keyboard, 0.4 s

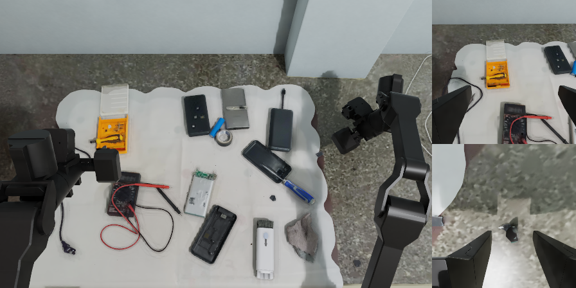R 393 881 468, -11 97 21, 87 -1 49, 41. L -277 630 305, -1 63 77, 100 1 0, 86. Camera 924, 0 89 45, 100 0 0

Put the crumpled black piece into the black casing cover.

R> f6 w3 k1 q3
